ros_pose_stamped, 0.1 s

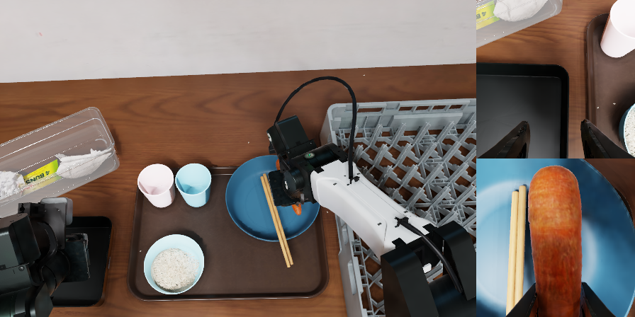R 373 -113 88, 31 4 -95, 16 -99 1, 24. L 250 282 180, 66 1 -76, 2 -100 0, 34. Camera 2 -7 879, 50 0 -87, -4 -100 -2
right_pose: {position: {x: 0.3732, y: -0.1133, z: 0.0876}, orientation: {x: -0.984, y: -0.079, z: -0.161, w: 0.008}}
right_gripper: {position: 0.0244}
left_pose: {position: {x: 0.2504, y: 0.2815, z: 0.1797}, orientation: {x: -0.937, y: -0.010, z: -0.350, w: 0.003}}
left_gripper: {position: 0.0335}

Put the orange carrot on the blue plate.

right_pose: {position: {x: 0.3732, y: -0.1147, z: 0.0862}, orientation: {x: -0.984, y: -0.077, z: -0.161, w: 0.008}}
right_gripper: {position: 0.0205}
left_pose: {position: {x: 0.2504, y: 0.2815, z: 0.1798}, orientation: {x: -0.937, y: -0.010, z: -0.350, w: 0.003}}
left_gripper: {position: 0.0342}
